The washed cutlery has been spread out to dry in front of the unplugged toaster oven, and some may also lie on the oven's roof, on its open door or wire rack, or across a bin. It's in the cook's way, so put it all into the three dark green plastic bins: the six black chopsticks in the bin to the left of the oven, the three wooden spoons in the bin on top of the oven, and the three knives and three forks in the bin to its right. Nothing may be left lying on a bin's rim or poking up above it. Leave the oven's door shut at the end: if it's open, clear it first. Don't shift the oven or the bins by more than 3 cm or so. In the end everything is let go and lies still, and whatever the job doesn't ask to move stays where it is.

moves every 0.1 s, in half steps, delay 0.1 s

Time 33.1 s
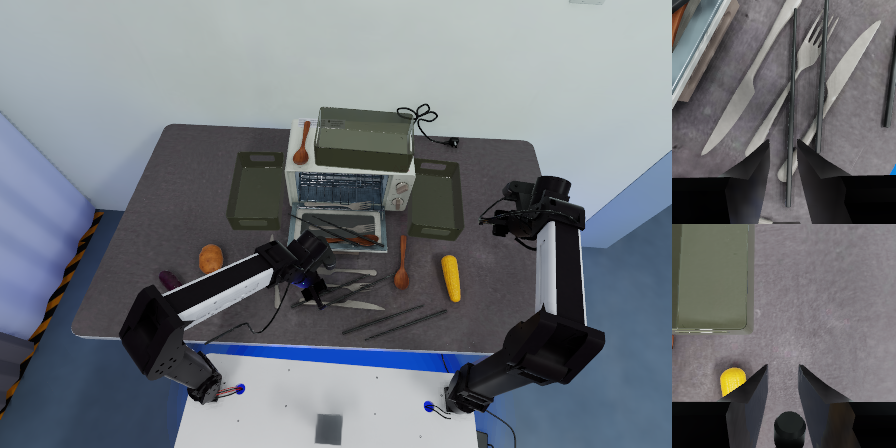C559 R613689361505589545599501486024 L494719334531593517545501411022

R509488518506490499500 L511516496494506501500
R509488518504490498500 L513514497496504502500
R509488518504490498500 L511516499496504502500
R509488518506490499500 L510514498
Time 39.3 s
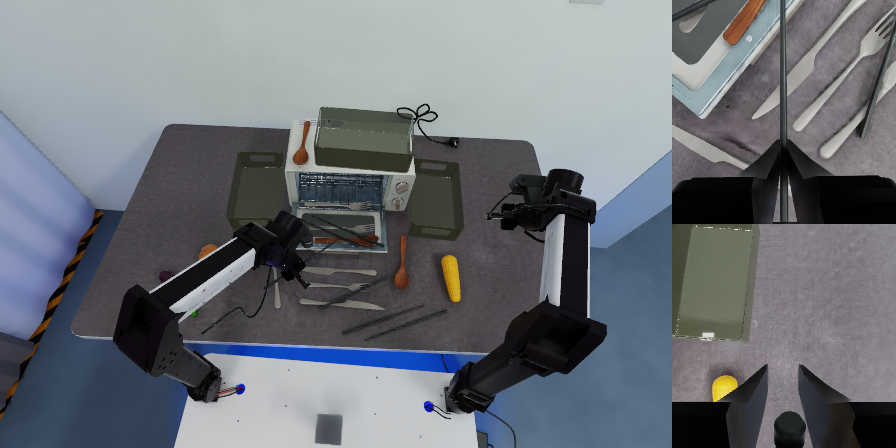C559 R616687365503588547600501494024 L476715345524595521565500424005

L435484532503476500495
L435482535504476501495
L437482536504476501495
L437484536502476501495
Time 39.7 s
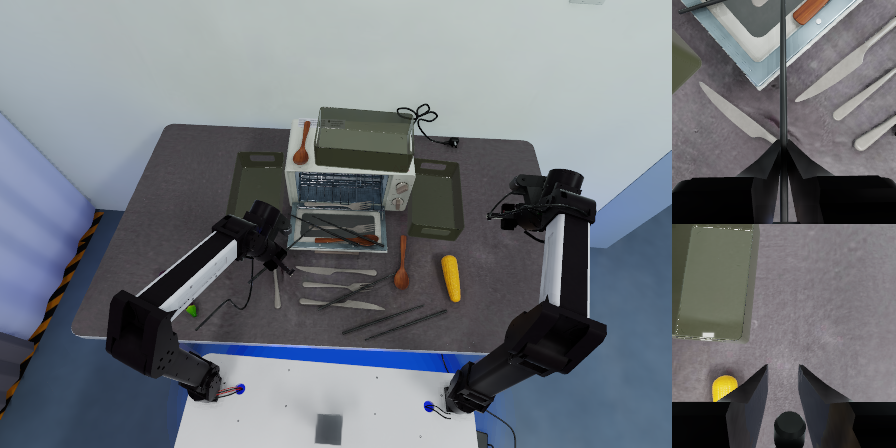C559 R616687365503588547600501494024 L464713351520595525576501436005

L437484539502476501495
L439488543502478501495
L445490548502480501495
L449490554502482501495
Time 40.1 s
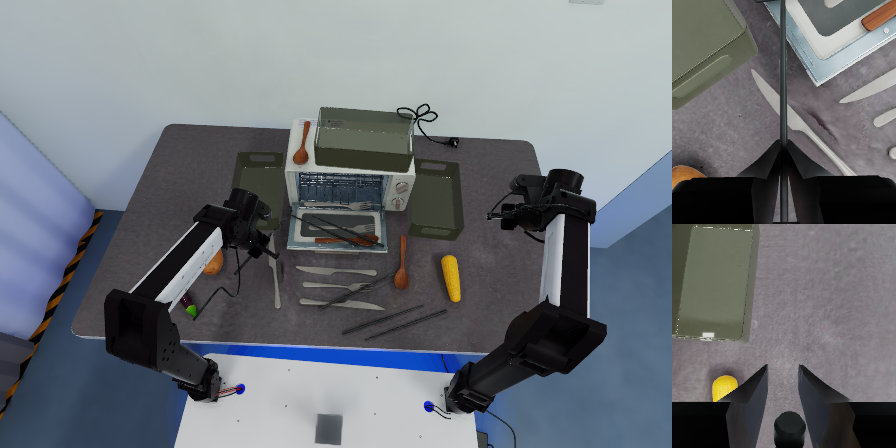C559 R616687365503588547600501494024 L452711358515595528586502448005

L456492560502484501495
L461494564500488503495
L471496567500492503495
L480496569499494502495
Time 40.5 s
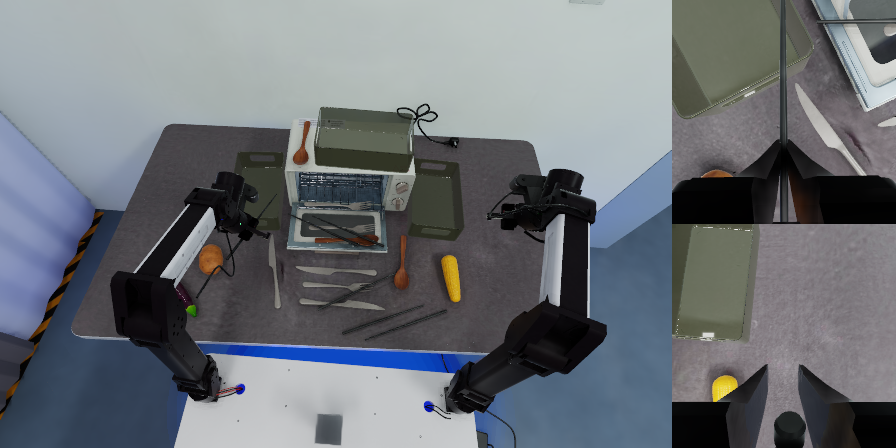C559 R616687365503588547600501494024 L445710371512595530590503456005

L489498571497496503495
L491500571
L494502570497500503495
L496502571496500505495
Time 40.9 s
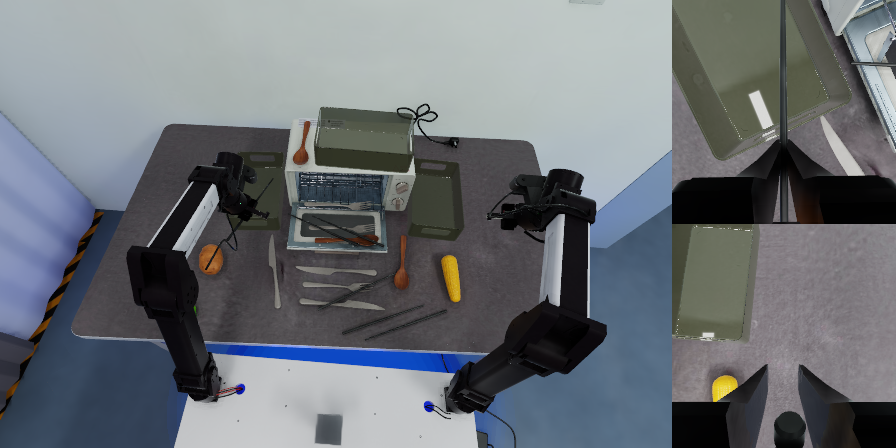C559 R616687365503588547600501494024 L443710385510595529591503458005

L497506570496502505495
L497512567495502503495
L498520566495502503495
L498526563495502503495
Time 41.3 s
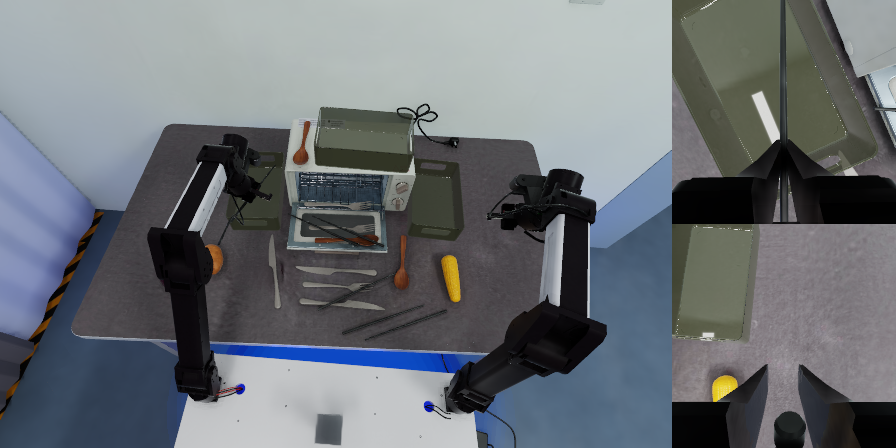C559 R616687365503588547600501494024 L443712399509596528591504458005

L500540554495502503495
L502552545494502501495
L503560528
L503556513
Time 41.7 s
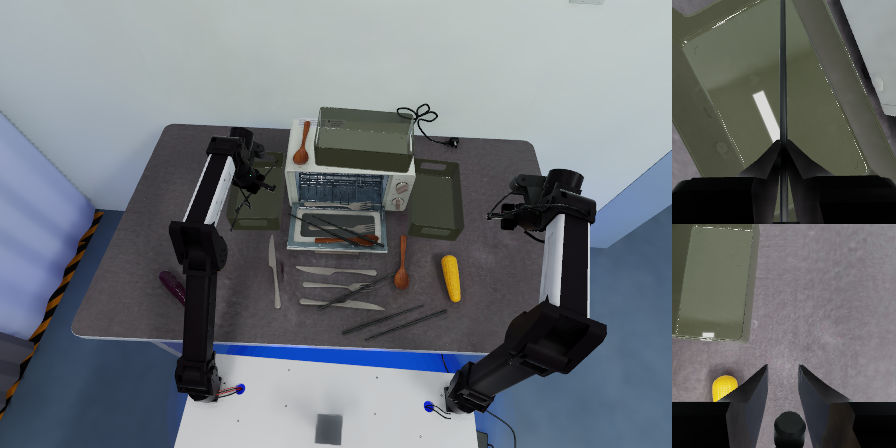C559 R616687365503588547600501494024 L444719408508596525591504458005

L504544511500500497495
L504526511
L504524508
L503526503
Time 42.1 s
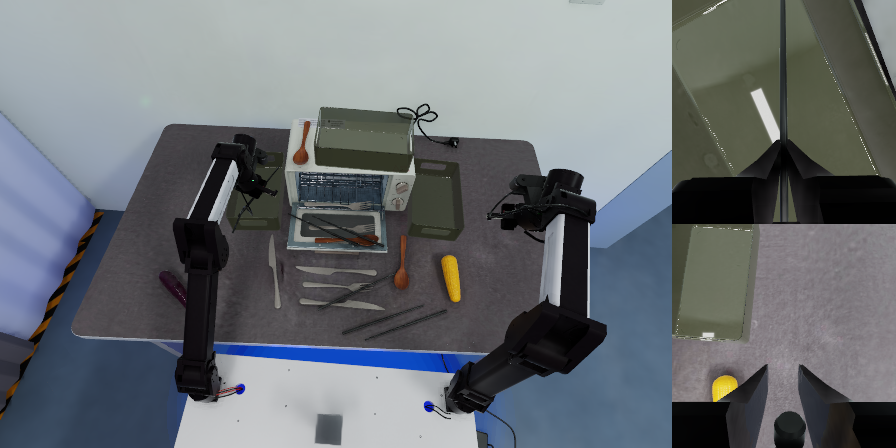C559 R616687365503588547600501494024 L444726409508597524591503458005

L503526503500498497495
L503516505
L505512507
L503516503
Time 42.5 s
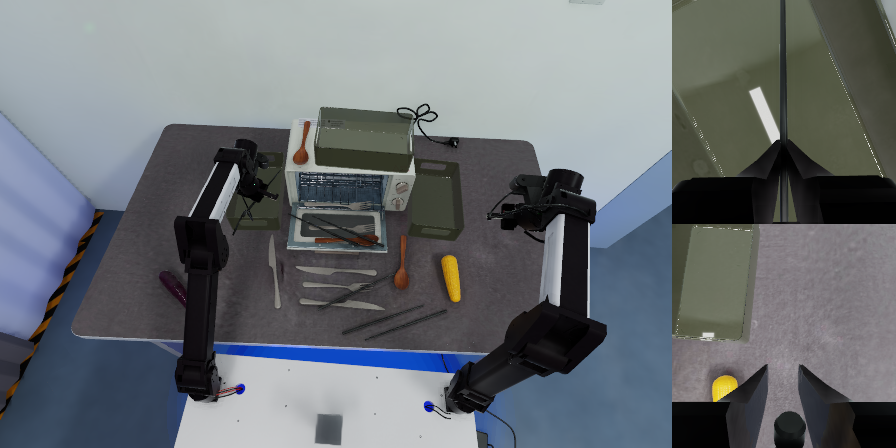C559 R616687365503588547600501494024 L444732409508597523591502458005

L503514503
L503508505503498497495
L502502504
hold
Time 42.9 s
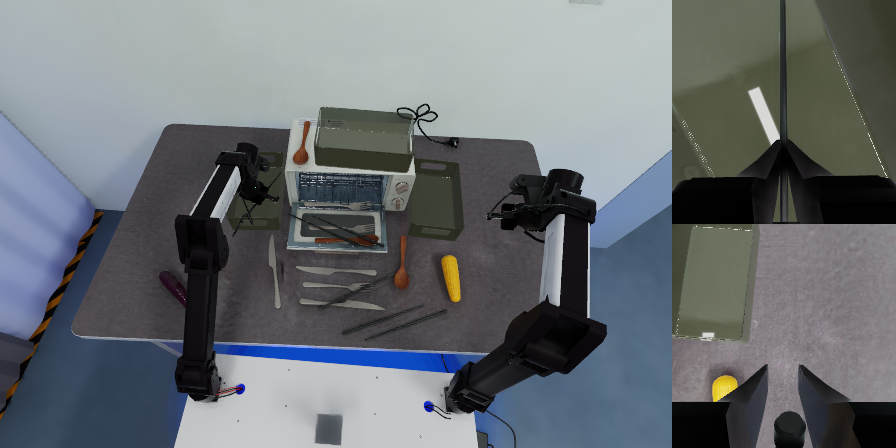C559 R616687365503588547600501494024 L444734409509597523591502459005

hold
hold
L502498501500500500525
L502498501500500500525
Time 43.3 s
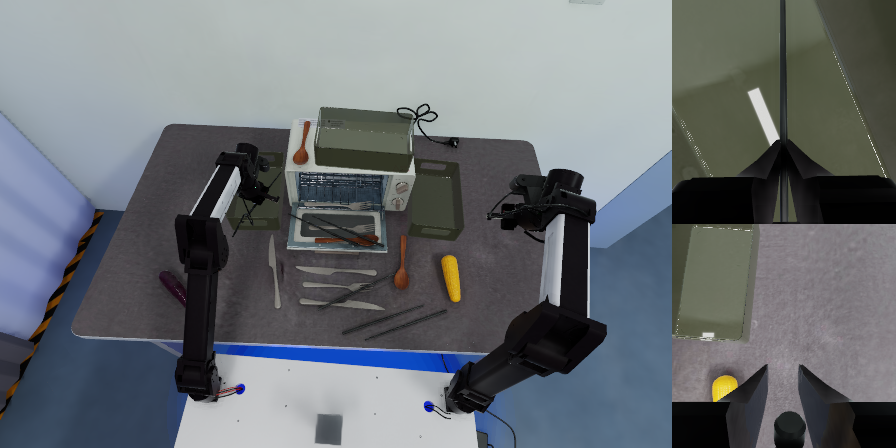C559 R616687365503588547600501494024 L444734409509597524591502459011

L500498500500500500518
hold
hold
hold
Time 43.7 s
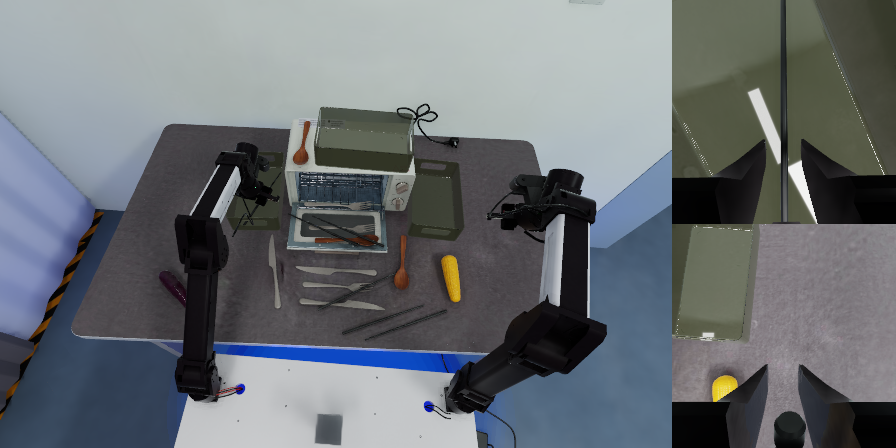C559 R616687365503588547600501494024 L444734409509597524591502459029

hold
L504486495500502500500
L506472489501504498500
L514450473503510497500
L523436459504514495500
L529436452504516495500
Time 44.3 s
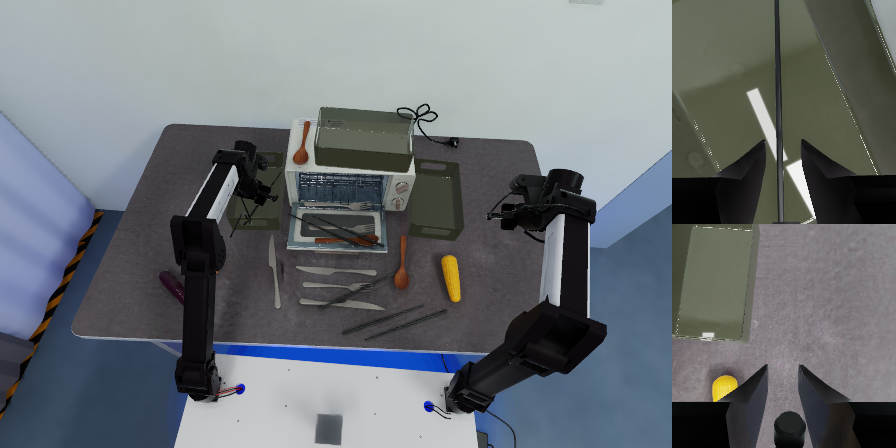C559 R616687365503588547600501494024 L445726404511596524590501456029

L535442451504518495500
L536452449504518495500
L536456449505516497500
L542462452507516495500
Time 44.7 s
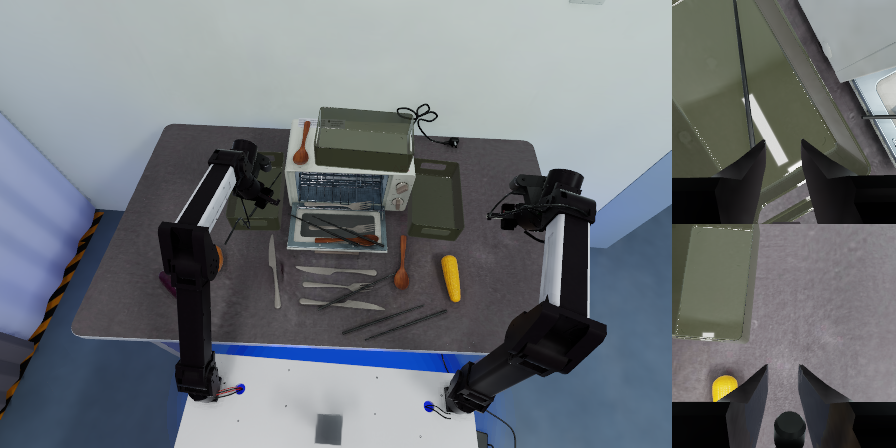C559 R616687365503588547600501494024 L451716394515596524585499448029

L546466453508518496500
L552476452508518496500
L553484451508518496500
L556492453507516495500
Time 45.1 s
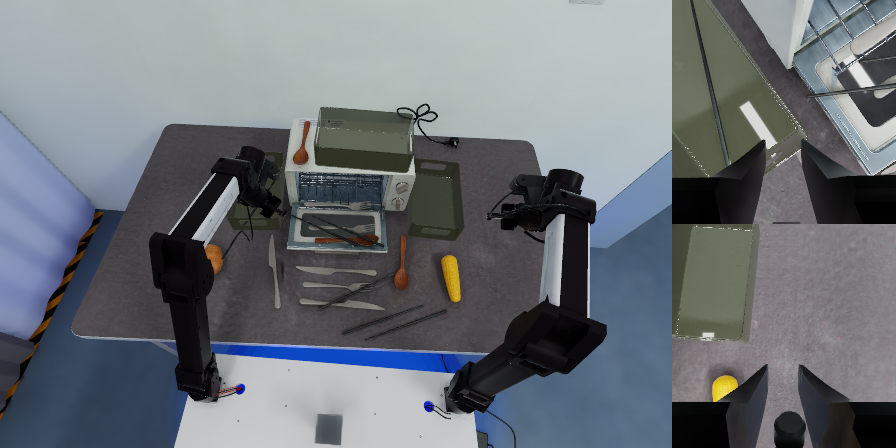C559 R616687365503588547600501494024 L460712384520595526580500440029

L558496454508516496500
L559500456508514496500
L559500456508514496500
L557502459508512496500
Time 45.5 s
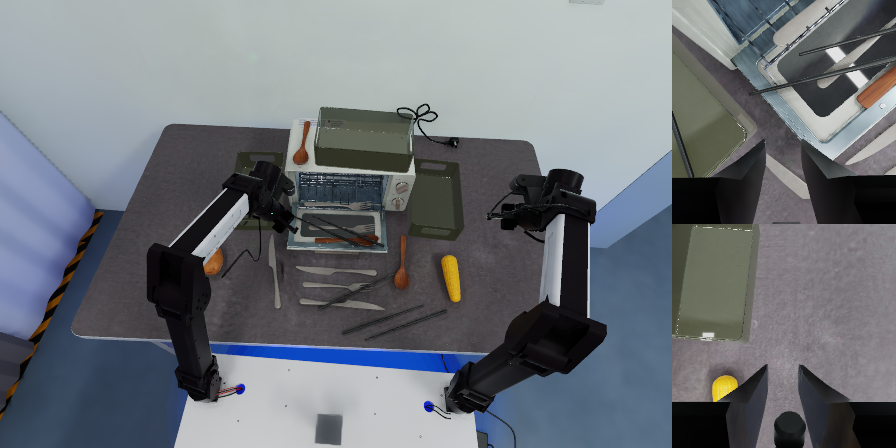C559 R616687365503588547600501494024 L471713375524593526573500432029

L557504459508512496500
L557504459510512498500
L557504459508512499500
L556504460508512499500
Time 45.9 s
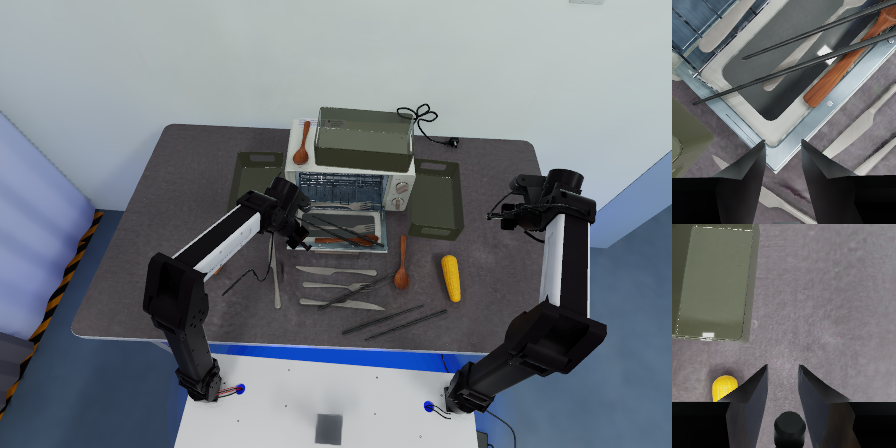C559 R616687365503588547600501494024 L481714365528592527567502425029

L556506460508512496500
L557506459508512496500
L557506459510510498500
L557506459510510498500
